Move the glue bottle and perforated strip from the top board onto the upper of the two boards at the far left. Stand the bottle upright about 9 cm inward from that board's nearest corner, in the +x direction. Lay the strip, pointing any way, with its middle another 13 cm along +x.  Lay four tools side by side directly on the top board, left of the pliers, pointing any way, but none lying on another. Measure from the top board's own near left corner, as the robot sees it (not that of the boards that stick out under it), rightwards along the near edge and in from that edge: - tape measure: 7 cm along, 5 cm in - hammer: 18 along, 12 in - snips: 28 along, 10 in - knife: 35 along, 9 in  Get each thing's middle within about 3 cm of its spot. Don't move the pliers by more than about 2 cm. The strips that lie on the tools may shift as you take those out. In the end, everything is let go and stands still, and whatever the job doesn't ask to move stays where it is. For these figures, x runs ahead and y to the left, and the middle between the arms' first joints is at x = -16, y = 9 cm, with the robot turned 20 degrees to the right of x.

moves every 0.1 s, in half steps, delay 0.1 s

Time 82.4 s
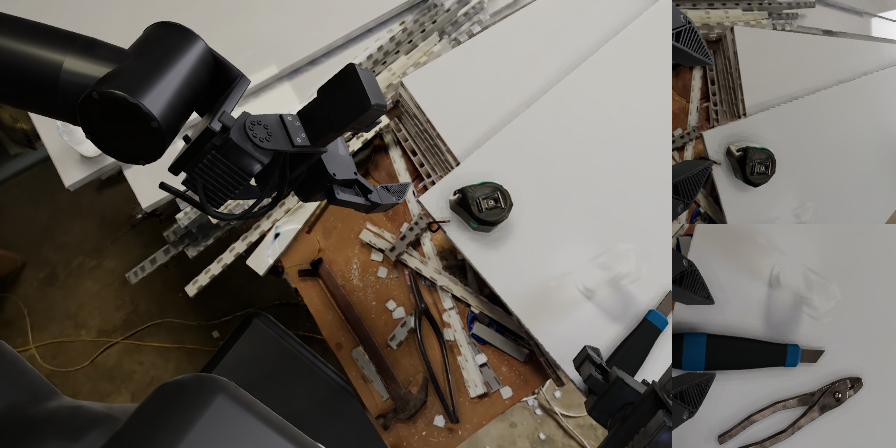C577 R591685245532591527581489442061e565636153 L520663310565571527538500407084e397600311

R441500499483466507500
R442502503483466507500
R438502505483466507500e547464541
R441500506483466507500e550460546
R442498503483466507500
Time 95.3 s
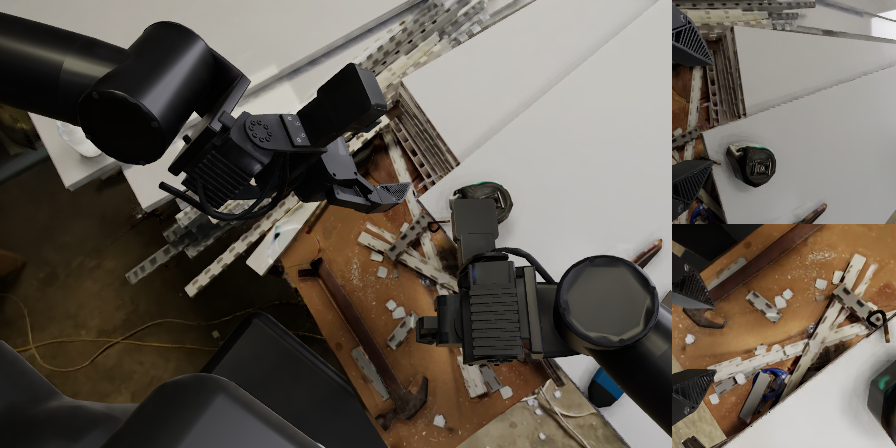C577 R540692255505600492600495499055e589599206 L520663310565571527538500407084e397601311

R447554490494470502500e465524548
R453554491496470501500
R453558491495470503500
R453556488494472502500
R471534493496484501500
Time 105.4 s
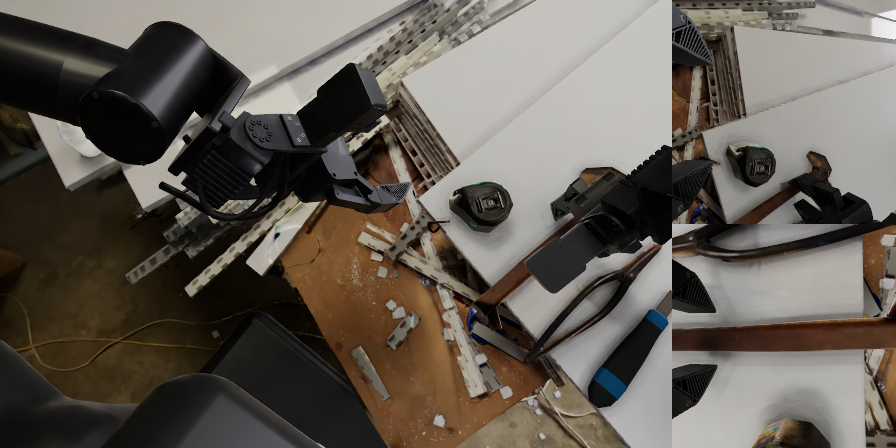C577 R587692294514598511438500579047e582575222 L520663310565571527538500407084e397601311

R498504497
R498504497
R498478497
R499452498
R503418505502500499520
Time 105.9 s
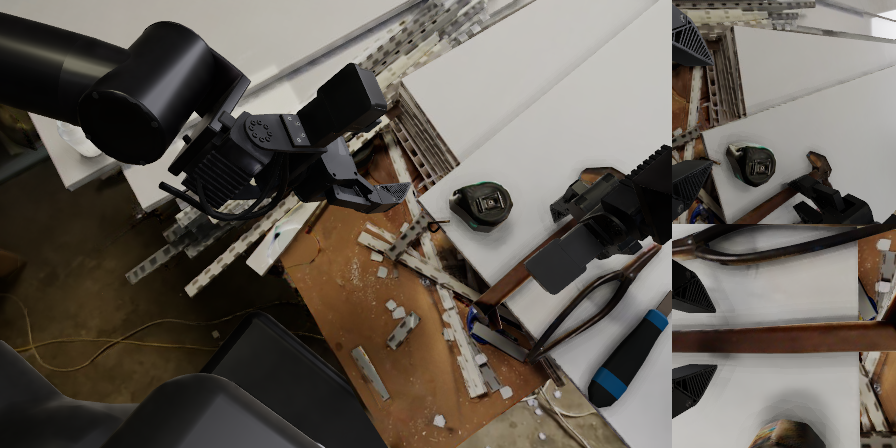C577 R586690293513599509438501578047e583574222 L520663310565571527538500407084e397601311

R503400505502500499520
R502406506503500501533
R503422508504500499524e511468473
R502458503502500499516e508488483
R501484504501498502506
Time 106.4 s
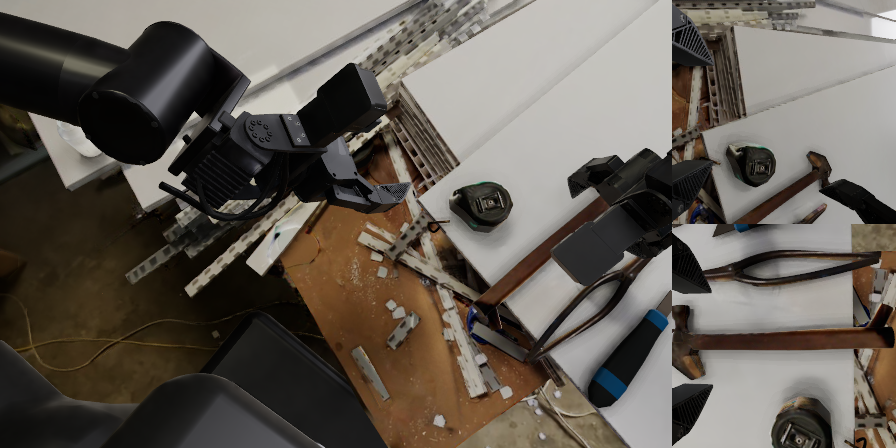C577 R587671293514599510438501579082e585564216 L520663310565571527538500407084e397601311

hold
hold
hold
hold
hold
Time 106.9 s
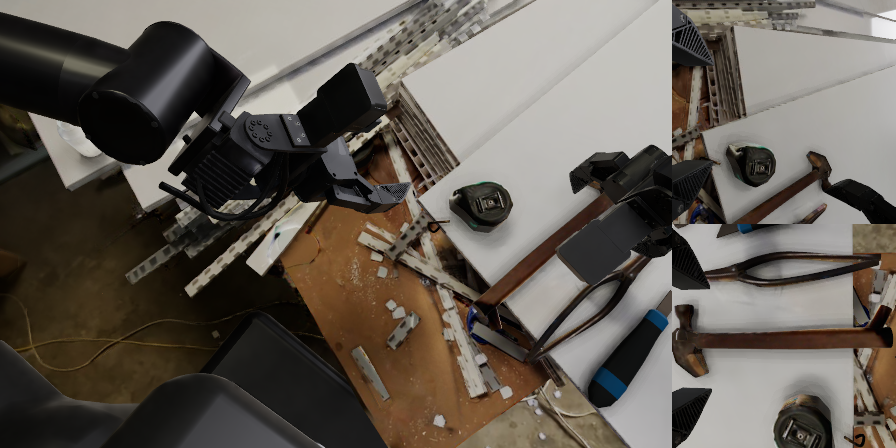C577 R587670293513599510438501578085e585563216 L520663310565571527538500407084e397601311

hold
hold
hold
hold
hold
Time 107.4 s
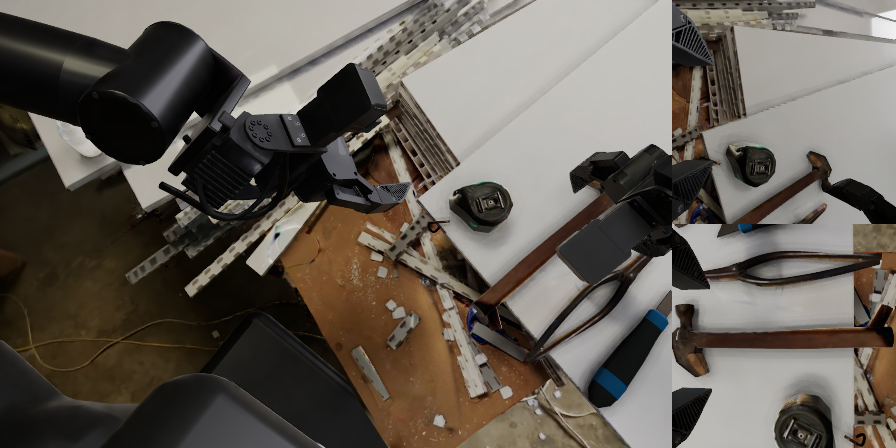C577 R587670293513599510438500578085e585563216 L520663310565571527538500407084e397601311

hold
hold
hold
hold
hold
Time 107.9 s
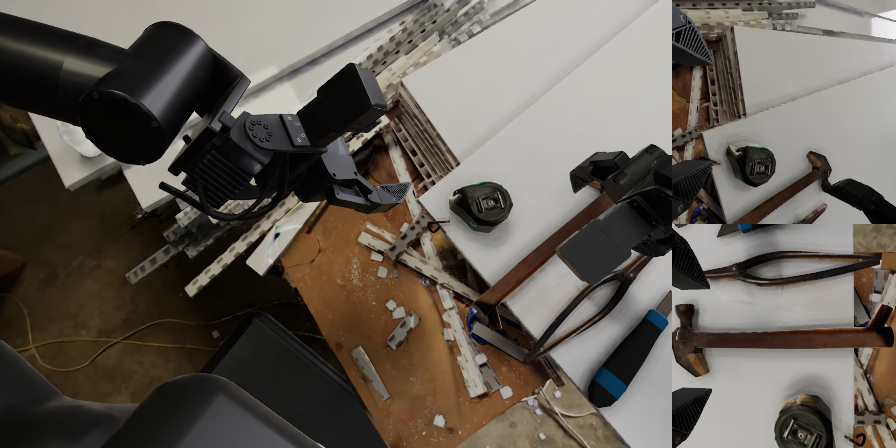C577 R587670293513599510438500578085e585563216 L520663310565571527538500407084e397601311

done
